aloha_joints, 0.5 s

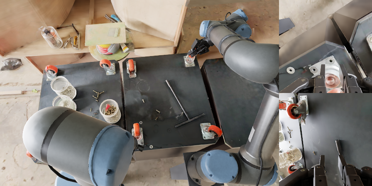R joints -99 -129 -82 -80 132 -22, 620 -342 200, -15 70 -70, -1 -71 -70, 24. L joints -117 -107 -166 11 89 183, 159 48 60, 13 -8 -99, 51 86 0, 25. Camera -16 11 1074, 43 -3 -90, -10 -100 -2
[-2.036, -1.860, -2.895, 0.193, 1.548, 3.197, 0.28, -1.735, -2.244, -1.438, -1.394, 2.298, -0.381, 0.28]

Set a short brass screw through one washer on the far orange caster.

[-2.181, -1.821, -2.792, 0.042, 1.572, 3.072, 0.28, -1.735, -2.244, -1.438, -1.394, 2.298, -0.381, 0.28]
